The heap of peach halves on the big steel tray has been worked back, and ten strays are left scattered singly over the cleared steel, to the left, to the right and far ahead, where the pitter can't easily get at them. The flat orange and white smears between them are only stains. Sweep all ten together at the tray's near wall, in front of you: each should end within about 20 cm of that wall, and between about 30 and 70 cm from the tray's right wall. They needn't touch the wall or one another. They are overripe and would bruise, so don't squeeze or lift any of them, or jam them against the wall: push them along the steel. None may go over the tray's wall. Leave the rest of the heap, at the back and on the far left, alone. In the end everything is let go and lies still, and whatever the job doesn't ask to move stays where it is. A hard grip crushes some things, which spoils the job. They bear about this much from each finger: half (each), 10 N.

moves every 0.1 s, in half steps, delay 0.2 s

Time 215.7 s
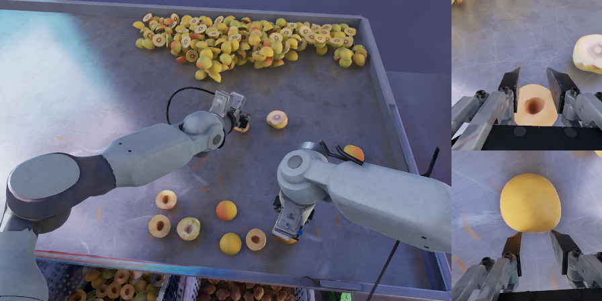C552 R541689341509598518410500543031e594575274 L515680430540556573588500452029e423611315

R489498485
R495500493
hold
hold
R505492511 L503506508
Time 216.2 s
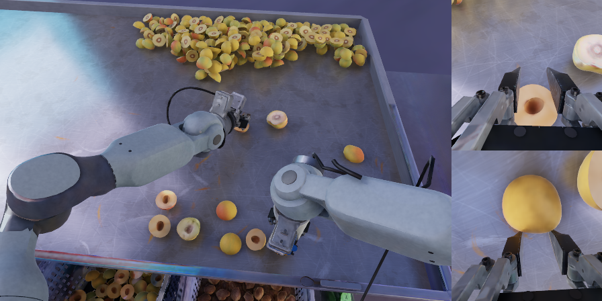C552 R537689333509598518409500542031e596575272 L515680430540556573588500452029e423611315

R510488521 L509512515
R515460532502504498500 L516526528
R517434536504506498500 L518534540
R539430562510510497500 L513532537
R563442578510516497500 L501524534
R590472591511522495500 L492516517498498502500
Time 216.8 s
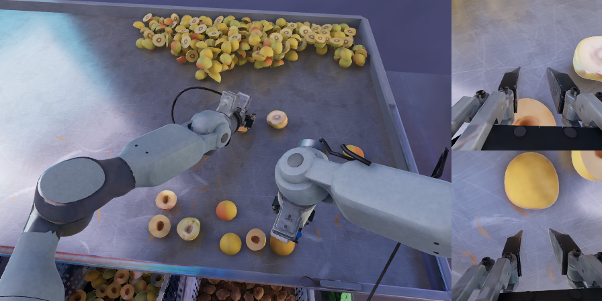C552 R540681338510598519411501545031e596573271 L521685435541556572587499451029e432615315

R602494598513526493500 L490516503496498502500
R606508596511526491500 L486508483489498505500
R602510594511526491500 L479504468485498507500
R602508596511526491500 L478492458485498509500
R604510596511528491500 L476490450483500509500
